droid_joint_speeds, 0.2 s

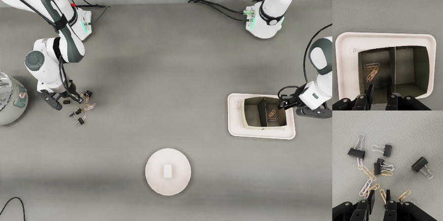R joints 33 10 -20 -149 11 159 45, 429 -426 63, 1 2 -100, -64 -77 -2, 23. L joints -10 7 11 -135 -21 139 19, 503 498 141, -1 -21 -98, -4 -98 21, 27. Camera 835 42 1035, -34 -4 -94, -1 100 -4

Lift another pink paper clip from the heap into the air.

[0.17, 0.09, -0.01, 0.11, 0.11, -0.03, 0.76, 0.74, 0.00, 0.00, 0.00, 0.00, 0.00, 0.00, 0.00, 0.71]
